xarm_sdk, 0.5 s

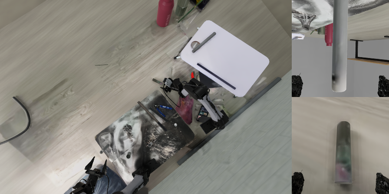R 466 -195 55, 67 41 -61, 49 -87 -4, 78. L 258 488 408, 60 -67 -45, 74 67 -1, 78. Camera 374 56 1330, 6 -4 -100, -56 -83 0
right.set_servo_cartesian([465.6, -195.3, 54.9, -176.4, -52.0, 26.8])
right.set_gripper_position(701)
left.set_servo_cartesian([258.2, 487.8, 407.7, -178.7, 63.3, 133.3])
left.set_gripper_position(707)

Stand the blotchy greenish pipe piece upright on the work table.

right.set_servo_cartesian([478.3, -193.6, 57.2, -178.6, -54.0, 28.4])
right.set_gripper_position(628)
left.set_servo_cartesian([258.1, 487.8, 407.4, -178.7, 63.3, 133.3])
left.set_gripper_position(708)
